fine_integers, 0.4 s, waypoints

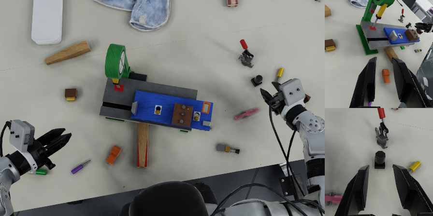R 299 -340 54, 85 23 -48, 26 -96 1, 32. L 266 202 160, 46 -78 -41, -66 -62 43, 21. Camera 81 8 926, 25 -5 -97, -21 -98 0
29891,-33986,5427,-25778,-3515,-15225,3216,26626,20167,16030,20724,-5834,10001,2067

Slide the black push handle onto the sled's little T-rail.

30773,-33766,4061,-25862,-3561,-14720,3201,26631,20155,16058,20723,-5834,10001,2089
